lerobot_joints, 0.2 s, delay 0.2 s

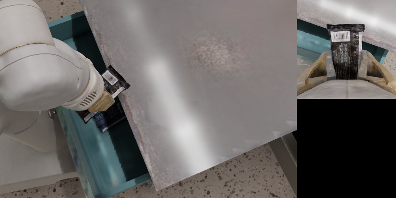R joints -37 -16 56 104 15 72 -14, 270 -93 66, 21 13 -97, 50 -86 -1, 50. Camera 329 -299 625, 6 30 -95, 98 -19 0
{"j1.pos": -37.2, "j2.pos": -15.8, "j3.pos": 55.8, "j4.pos": 104.0, "j5.pos": 15.4, "j6.pos": 71.9, "j7.pos": -14.4, "grip.pos": 31}

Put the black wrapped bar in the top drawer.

{"j1.pos": -42.0, "j2.pos": -18.1, "j3.pos": 51.7, "j4.pos": 106.0, "j5.pos": 15.9, "j6.pos": 71.9, "j7.pos": -11.8, "grip.pos": 6}
